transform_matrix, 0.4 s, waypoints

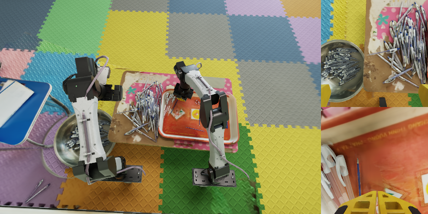R 410 -71 62, 0 1 -100, -36 -93 -1, 0. L 273 274 317, 48 -1 -88, -1 -100 1, 94. Camera -132 35 984, 46 1 -89, 4 -100 1
right matrix: 0.934 -0.356 -0.002 0.410 -0.356 -0.934 0.007 -0.071 -0.004 -0.006 -1.000 0.062; gripper: 0.000
left matrix: 0.877 -0.010 0.481 0.273 -0.004 -1.000 -0.015 0.274 0.481 0.011 -0.877 0.317; gripper: 0.094

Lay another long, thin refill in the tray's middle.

right matrix: 0.932 -0.363 -0.010 0.405 -0.363 -0.932 0.009 -0.064 -0.012 -0.005 -1.000 0.059; gripper: 0.014
left matrix: 0.876 -0.012 0.481 0.274 -0.005 -1.000 -0.014 0.274 0.482 0.010 -0.876 0.317
